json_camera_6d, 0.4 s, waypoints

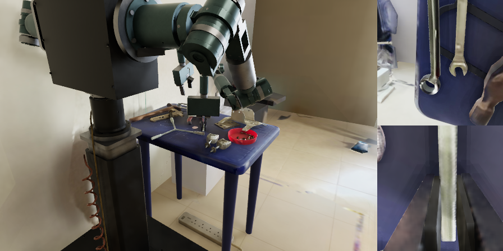R 73 10 1185, 1 92 39, 99 4 -14, 7. L -13 -213 1433, 13 79 60, -48 58 -66, 79. Camera 488, 0 -92 -39
{"right": {"position": [0.073, 0.010, 1.185], "rotation": [0.142, -0.391, 0.909, 0.990, 0.044, -0.136], "gripper": 0.007}, "left": {"position": [-0.013, -0.213, 1.433], "rotation": [0.868, 0.197, -0.455, -0.477, 0.580, -0.660], "gripper": 0.079}}

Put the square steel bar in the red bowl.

{"right": {"position": [0.076, -0.030, 1.162], "rotation": [0.165, -0.388, 0.907, 0.986, 0.051, -0.157], "gripper": 0.000}, "left": {"position": [-0.013, -0.213, 1.433], "rotation": [0.868, 0.197, -0.456, -0.478, 0.580, -0.660], "gripper": 0.080}}
